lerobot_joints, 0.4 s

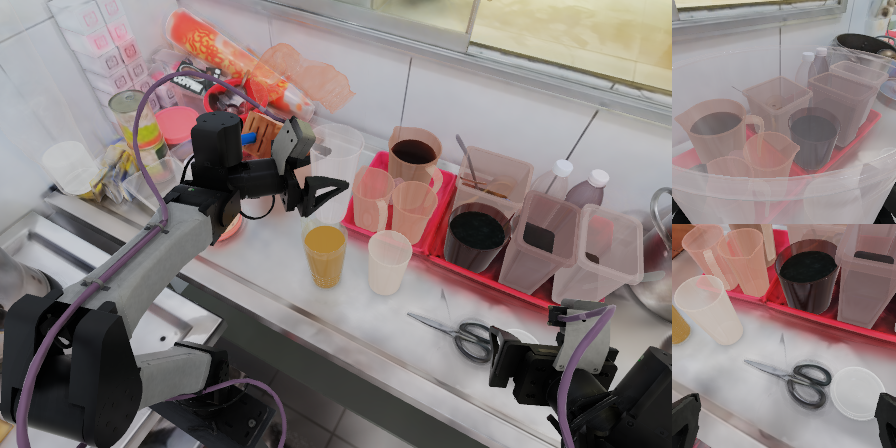R joints -10 42 44 -41 -34 -16, 246 -179 247, 73 43 -53, 44 -89 -13, 90. L joints 15 65 46 3 56 13, 347 180 307, 73 -66 -16, -67 -74 1, 78. Camera -60 -49 767, 54 29 -79, 48 -88 0
{"right_j1.pos": -10.2, "right_j2.pos": 42.4, "right_j3.pos": 43.8, "right_j4.pos": -41.1, "right_j5.pos": -33.9, "right_j6.pos": -16.0, "right_grip.pos": 100, "left_j1.pos": 15.1, "left_j2.pos": 65.0, "left_j3.pos": 45.8, "left_j4.pos": 2.8, "left_j5.pos": 56.1, "left_j6.pos": 13.3, "left_grip.pos": 87}

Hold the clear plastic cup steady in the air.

{"right_j1.pos": -5.9, "right_j2.pos": 34.9, "right_j3.pos": 30.1, "right_j4.pos": -20.3, "right_j5.pos": -43.5, "right_j6.pos": -11.5, "right_grip.pos": 100, "left_j1.pos": -1.4, "left_j2.pos": 52.8, "left_j3.pos": 35.0, "left_j4.pos": 8.2, "left_j5.pos": 35.5, "left_j6.pos": -0.2, "left_grip.pos": 86}
